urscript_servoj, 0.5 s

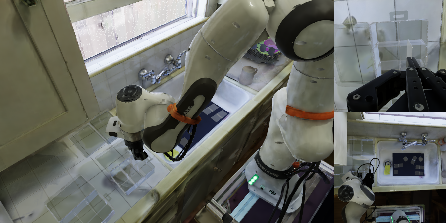R joints 43 9 2 -139 -6 151 -38, 363 357 141, 6 2 -100, -100 4 -6, 1. Camera -49 565 868, 51 -46 -73, -67 -74 0
servoj([0.7441, 0.1632, 0.0341, -2.4178, -0.1131, 2.6391, -0.6687])
rq_move(252)

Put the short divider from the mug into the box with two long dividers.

servoj([0.7496, 0.2512, 0.0703, -2.3245, -0.0736, 2.5843, -0.7215])
rq_move(255)
